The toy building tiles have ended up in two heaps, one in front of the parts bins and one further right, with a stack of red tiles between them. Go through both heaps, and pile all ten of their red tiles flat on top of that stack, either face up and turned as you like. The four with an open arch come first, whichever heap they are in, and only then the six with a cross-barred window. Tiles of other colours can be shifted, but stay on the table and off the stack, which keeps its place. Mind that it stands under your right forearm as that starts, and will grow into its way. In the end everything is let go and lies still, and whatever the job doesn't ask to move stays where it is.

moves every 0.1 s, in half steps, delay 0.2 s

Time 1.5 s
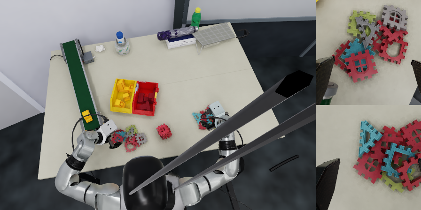C564 R558729345469578554589503546082e562696282 L452725322549582531556498417082e415697271

R514492502 L494498503
R512492501 L493496505
R512492501 L493496505
R510494501 L493496505
R508494501 L494498503
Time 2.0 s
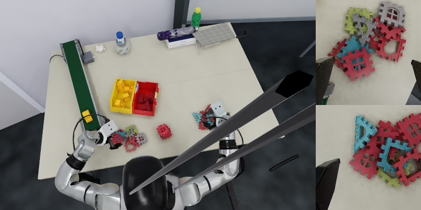C564 R560729345471580553589502545082e562696282 L452726321548583529555497417082e415696271

R506496501 L496498503
R504498500
hold
hold
hold
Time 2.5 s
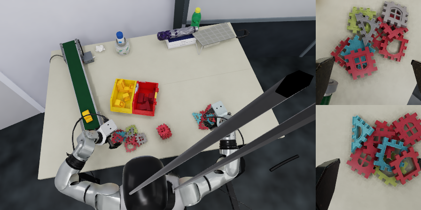C564 R561729345472579554590501544082e562696282 L451725322547583530556498418082e415696271

R502502502500510504481 L510512497504506499481
R506506503499520508481 L519524492508512499481
R509512505498540516489 L538546487518524500489
R511516507497554522500 L553558482526534501500
R515518508495566526500 L559556483526532499500
R519520506493570525500 L557546483522526501500
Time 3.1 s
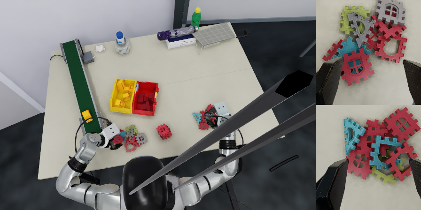C564 R563730346480578559597507524064e560698284 L455733319551581530548503412063e415700268

R520522502493574527500 L546532486512516500500
R522524501491576525500 L536524486506508501500
R522522499491574525500 L524514489
R518518500493572525500 L513508490
R509520507497556524500 L507506493
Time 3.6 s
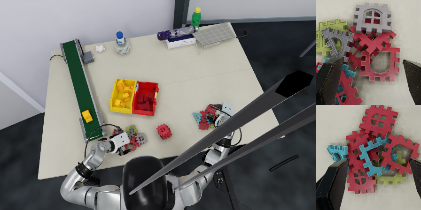C564 R569734348502579561592523468064e552704291 L463740317554578533539512409063e417706265

R511522511498542520500 L507504493
R525520513499524508500 L507504493
R522522515500508502500 L507504495
R517512512 L505502495
R505506509 L502502496
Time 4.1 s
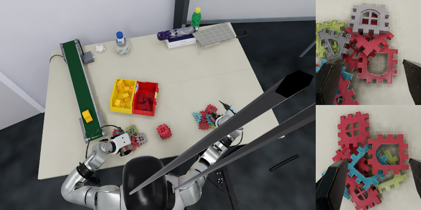C564 R573738349509581558574533441064e549704294 L464740317553578533538512409063e417707265

R495502507
R497498506
R497496506
R497496506
R495496505
